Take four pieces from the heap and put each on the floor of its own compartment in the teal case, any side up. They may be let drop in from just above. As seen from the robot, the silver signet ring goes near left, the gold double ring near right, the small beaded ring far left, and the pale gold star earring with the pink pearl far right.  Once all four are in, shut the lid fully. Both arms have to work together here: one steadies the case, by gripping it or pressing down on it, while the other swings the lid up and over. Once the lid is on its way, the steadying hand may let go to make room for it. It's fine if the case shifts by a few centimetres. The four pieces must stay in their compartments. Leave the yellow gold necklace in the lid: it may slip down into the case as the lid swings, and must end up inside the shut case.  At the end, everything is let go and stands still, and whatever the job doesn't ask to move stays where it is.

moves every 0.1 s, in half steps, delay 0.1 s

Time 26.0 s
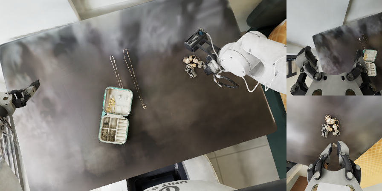C580 R555716312485597518574499567014e625634258 L414676294508557582600498492120e439669176

R369490421498492500490
R371496421500492500490e431546529
R371496423500492502490e421546529
R370500419498494502490
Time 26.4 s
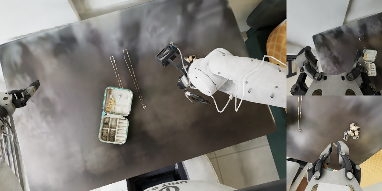C580 R532713298486597518572498569014e614639263 L414676294508557582600498492120e439669176

R371498421498494500490
R373498421498494500490
R376498426
R376498426498494500490
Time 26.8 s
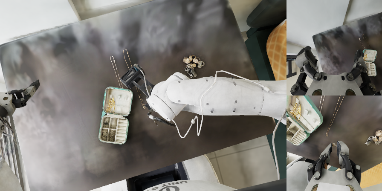C580 R506713282485597517571499571014e594646268 L414676294508557582600498492120e439669176

R374498426498494500490
R376498426500496498490
R398524439500496498490e393506486
R420546453e418514473
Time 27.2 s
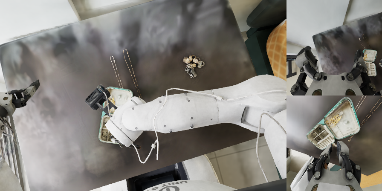C580 R482713268485598516568499573014e571649269 L414676294508557582600498492120e439669176

R462552476
R487542485
R500528498
R500516500
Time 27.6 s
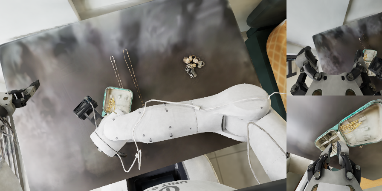C580 R474721263485598515568499573014e562652265 L414676294508557582600498492120e439669176

R498506500
hold
hold
hold
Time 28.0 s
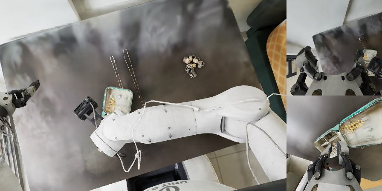C580 R474723263485598515568499573014e561652264 L414676294508557582600498492120e439669176

hold
R500500500500498500514 L508508502502508502460
R500500500500498500513 L514516503504516503460
R500492498502500502510 L530540502507534507460
R501486496503500505500 L544556505510550510460
